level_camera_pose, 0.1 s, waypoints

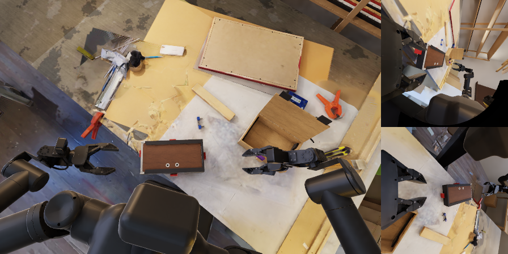R 225 808 106, -62 78 3, 5 0 100, 47. L -286 827 113, 97 22 -2, 3 -23 -97, 79. Camera 957, 1 96 29, 100 -1 0
R556702276438578503505500600047 L428707278597522498503477403079

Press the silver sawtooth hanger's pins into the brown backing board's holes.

R556702277439579503505500600046 L429705281597525498500493400080
